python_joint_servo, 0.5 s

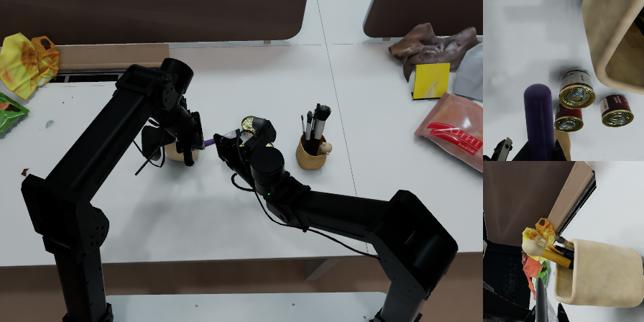R joints 43 107 56 41 5 72, 398 57 157, 76 62 -19, 4 -34 -94, 11. L joints -22 118 112 -73 16 -122, 391 96 149, 4 -33 -94, 99 15 -1, 14. Camera -10 7 849, 45 0 -89, -1 -100 0
right.servo_j([0.751, 1.874, 0.982, 0.717, 0.084, 1.249])
right.gripper.move(0.011)
left.servo_j([-0.378, 2.053, 1.957, -1.282, 0.271, -2.125])
left.gripper.move(0.014)

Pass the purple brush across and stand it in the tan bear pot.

right.servo_j([0.747, 1.866, 0.984, 0.705, 0.080, 1.240])
right.gripper.move(0.000)
left.servo_j([-0.359, 2.040, 2.031, -1.371, 0.273, -2.107])
left.gripper.move(0.032)
